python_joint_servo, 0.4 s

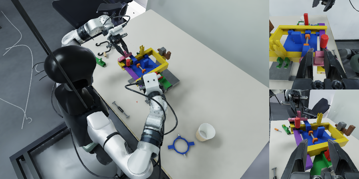R joints 6 -102 -23 -28 92 2 29, 266 -85 274, 49 85 -17, 87 -47 16, 33. L joints -82 73 -42 12 -61 28 -80, 282 80 265, -3 -92 -40, -100 5 -2, 16. Camera -35 -357 824, 34 40 -85, 76 -65 0
right.servo_j([0.097, -1.780, -0.409, -0.497, 1.598, 0.032, 0.511])
right.gripper.move(0.033)
left.servo_j([-1.436, 1.281, -0.729, 0.204, -1.067, 0.489, -1.401])
left.gripper.move(0.016)

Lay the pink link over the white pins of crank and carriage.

right.gripper.move(0.032)
left.servo_j([-1.450, 1.303, -0.805, 0.202, -1.107, 0.434, -1.385])
left.gripper.move(0.000)
